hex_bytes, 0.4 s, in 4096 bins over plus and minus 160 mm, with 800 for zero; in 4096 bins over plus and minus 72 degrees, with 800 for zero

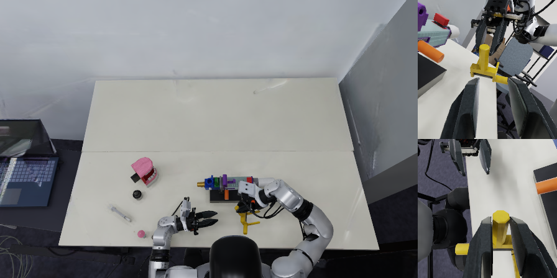R 94 1002 239, -70 69 -18, 13 38 92, 16. L 7 1018 211, 98 -16 15, 4 -53 -84, 27. Camera 1138, -1 89 45, 100 1 0

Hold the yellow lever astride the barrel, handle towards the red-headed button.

8F87938F08E3A0F83EFFF80A7FE7FA8057FD7FDA78
